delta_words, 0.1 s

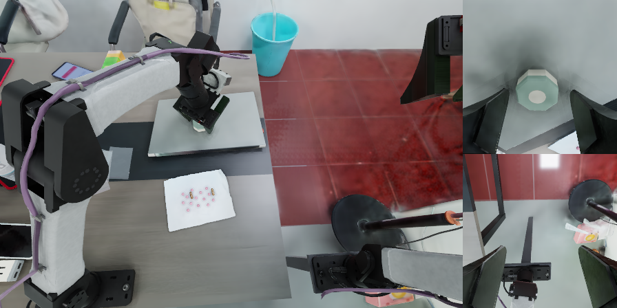R 347 259 239, 0 89 47, 100 -2 5, 87. L -80 519 349, 15 96 21, 82 -1 -57, 74. Camera 564, 2 90 43, 100 -3 0

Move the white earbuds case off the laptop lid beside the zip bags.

L right 0 tipaway 0 close 4
